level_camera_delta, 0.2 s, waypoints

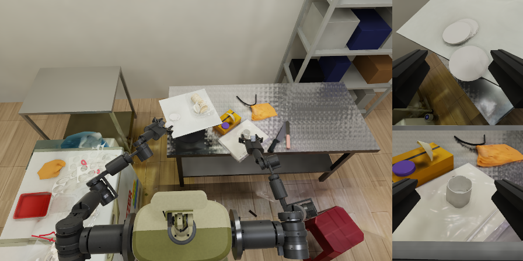R 350 1322 870, 0 49 87, 100 0 0, 77. L -182 1201 879, 30 58 76, 81 27 -52, 65. Camera 1461, 0 82 57, 100 0 0

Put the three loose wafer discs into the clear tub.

R500500500500500500501 L487503491521513513501
